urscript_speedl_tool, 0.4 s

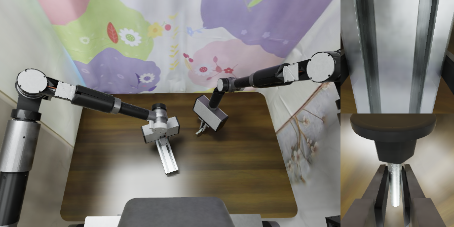R 159 858 389, -11 98 -15, 63 -5 -77, 9. L -41 858 323, -1 100 -2, -95 -1 -32, 59. Camera 904, 0 88 48, 100 0 0

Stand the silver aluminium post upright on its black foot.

speedl(in_tool([-0.004, 0.181, -0.095, -0.05, -0.24, 0.21]), a=5) # right
rq_move(253) # right
speedl(in_tool([0.000, 0.000, 0.000, 0.00, 0.00, 0.00]), a=5) # left
rq_move(198) # left
